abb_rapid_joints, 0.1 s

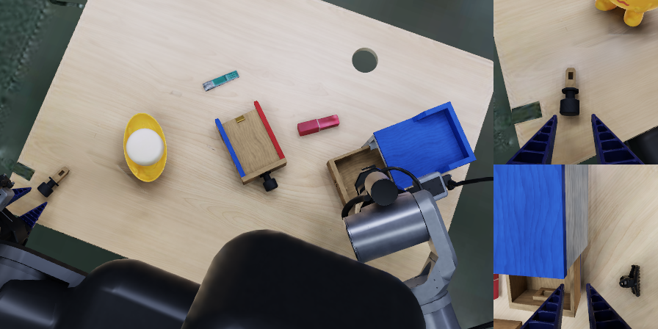R joints -14 -21 34 -106 -8 84 0, 313 -139 78, 30 -4 -95, -73 -65 -20, 25. L joints 9 70 -77 -72 -115 49 -86, 109 429 41, 67 -27 -70, -37 -93 0, 39. Camera 118 24 1226, 15 6 -99, 35 -94 0
T_ROB_R: MoveAbsJ [-13.7,-20.8,33.6,-106.1,-8.4,83.9,-0.1], vmax, fine, tool0;
T_ROB_R: g_MoveTo 25.0;
T_ROB_L: MoveAbsJ [8.6,70.5,-77.1,-71.8,-115.2,48.7,-86.4], vmax, fine, tool0;
T_ROB_L: g_MoveTo 38.7;

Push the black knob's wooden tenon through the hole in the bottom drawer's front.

T_ROB_R: g_MoveTo 26.1;
T_ROB_L: MoveAbsJ [8.5,68.5,-77.3,-68.4,-115.7,50.0,-87.5], vmax, fine, tool0;
T_ROB_L: g_MoveTo 39.0;
